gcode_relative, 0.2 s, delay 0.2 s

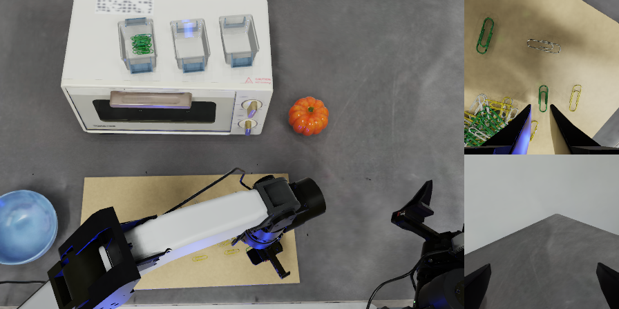R 210 -403 197, 91 -40 -7, -41 -86 -30, 88. L 181 -100 24, -2 3 -100, -88 -47 0, 15. Camera -5 2 857, 41 -8 -91, -3 -100 7

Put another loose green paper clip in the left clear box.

T1 G91 G1 X0.0 Y0.0 Z0.0 A0.0 B0.0 C0.0 S87.8
T2 G91 G1 X-1.1 Y0.0 Z-5.0 A-0.1 B0.1 C0.1 S13.9
